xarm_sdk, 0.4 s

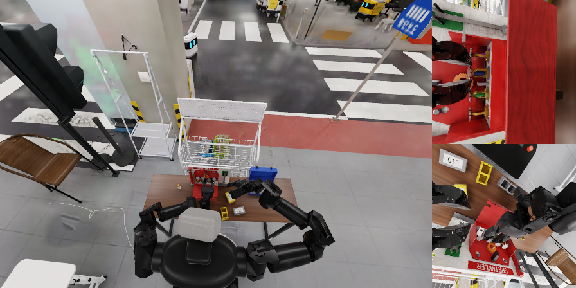R 400 -134 311, 22 53 -82, 79 40 46, 28. L 516 10 195, 89 -1 -46, 1 100 0, 27. Camera -45 -56 1357, 62 2 -79, 5 -100 1
right.set_servo_cartesian([400.2, -133.7, 310.7, 150.6, -19.4, 127.3])
right.set_gripper_position(246)
left.set_servo_cartesian([515.8, 9.6, 194.6, -179.7, 62.6, -180.0])
left.set_gripper_position(233)

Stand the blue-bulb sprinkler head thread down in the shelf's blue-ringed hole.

right.set_servo_cartesian([390.1, -95.2, 270.4, 144.2, -30.2, 115.3])
right.set_gripper_position(0)
left.set_servo_cartesian([515.2, 8.3, 194.1, -179.7, 62.6, -180.0])
left.set_gripper_position(365)
